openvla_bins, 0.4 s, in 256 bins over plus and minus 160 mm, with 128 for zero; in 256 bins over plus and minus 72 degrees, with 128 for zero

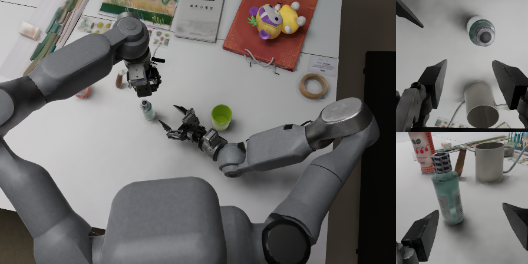R -105 -63 1162, -72 -50 48, 66 -72 23, 74. L -165 -137 1089, 1 32 95, -99 16 -4, 51. Camera 1159, -1 -31 -95

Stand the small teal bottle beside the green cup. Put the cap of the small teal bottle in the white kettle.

127 128 127 128 128 128 213 128 128 127 128 128 128 143
